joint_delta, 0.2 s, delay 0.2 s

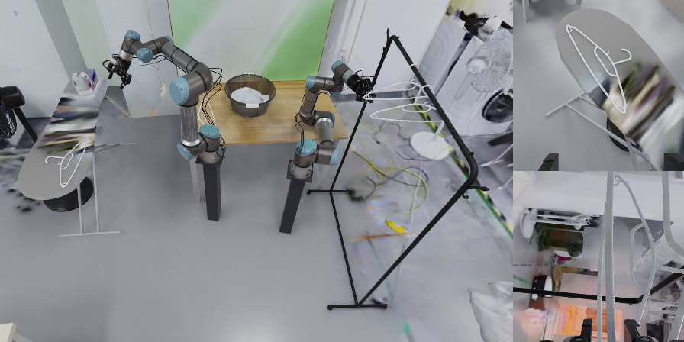R joints -87 -190 120 -108 -58 84, 72 -563 563, -82 -58 -2, 4 -8 100, 30. L joints 145 -92 91 -97 -59 76, 76 862 394, -33 41 -85, 37 88 28, 87. Camera -1387 -127 1539, 65 5 -76, 16 -98 7

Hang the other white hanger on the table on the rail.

R528515462524471501499
